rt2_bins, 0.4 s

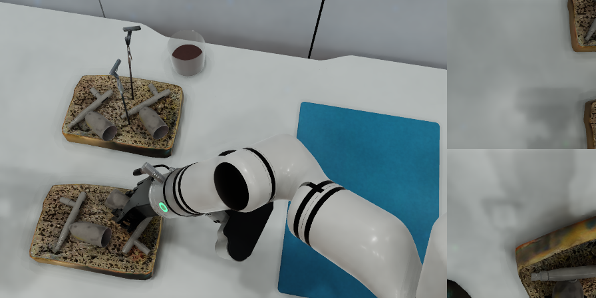R 336 199 50, 9 57 -82, -94 31 11, 28. L 292 388 139, 14 0 -99, 1 -100 0, 39. Camera 114 10 775, 42 8 -90, 19 -98 0

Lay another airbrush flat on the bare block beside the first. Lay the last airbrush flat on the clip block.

0 128 128 131 129 128 130 90 128 129 128 128 128 128 89
